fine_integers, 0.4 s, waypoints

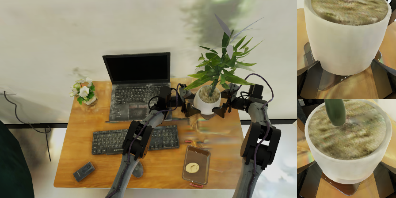R 546 -228 58, 37 91 -21, 93 -38 -1, 87. L 549 -142 34, 14 -99 -5, -99 -14 9, 87. Camera -1 -3 1019, 50 10 -86, 6 -99 -8
54599,-22794,5801,-16705,-11167,-13498,8691,54946,-14220,3389,13893,-11010,12172,8700

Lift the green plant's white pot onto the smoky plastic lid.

51631,-28609,7553,-18121,-10448,-13783,8700,53229,-8073,8937,15199,-10209,13363,8700
